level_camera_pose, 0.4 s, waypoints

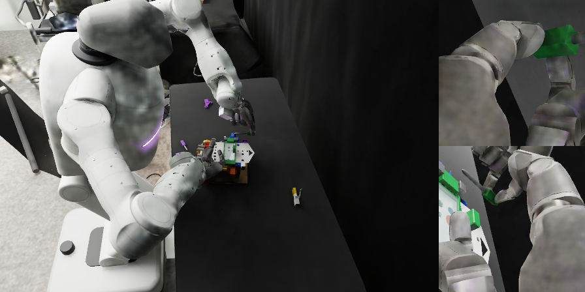R -16 858 806, 8 1 100, -30 -95 3, 48, tips -51 -67 200, -49 -126 200, -24 -78 97, -5 -82 91, 16 -87 80. L 137 916 935, 31 73 -61, 3 64 77, 10, tips -41 85 192, -41 103 192, -25 77 99, -5 79 94, 14 83 85. Camera 1058, 0 73 69, 100 0 0
R496715451508501600470405503048t500500500i500500500m500500500r500500500l500500500 L534729484531573439503564577010t500500500i500500500m500500500r500500500l500500500

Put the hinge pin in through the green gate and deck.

R496715451508501600470405503049i500501500 L535730482532573439502564577000
